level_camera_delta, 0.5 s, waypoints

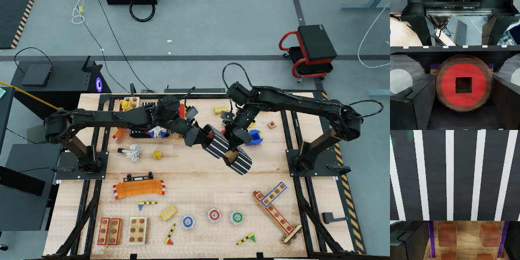R 112 774 310, -56 51 -66, -10 74 66, 63. L 52 750 329, 91 32 -26, 8 -75 -66, 51. Camera 1016, 0 90 43, 100 0 0

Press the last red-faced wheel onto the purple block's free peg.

R503502498499500498459 L498500501500500501515
